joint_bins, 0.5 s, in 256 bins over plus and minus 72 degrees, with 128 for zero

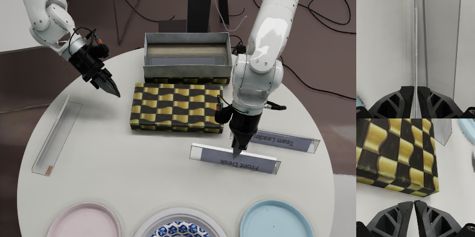R joints -32 -16 -2 -85 15 -24 21, 459 -268 76, 48 61 -63, 82 -5 57, 0. L joints 25 -87 -21 -27 25 10 -50, 651 70 42, 42 -9 -90, -88 20 -43, 2. Camera 964 -94 803, -50 1 -87, 2 100 0

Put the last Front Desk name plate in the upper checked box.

128 128 128 128 128 128 128 0 122 141 127 101 127 140 112 0
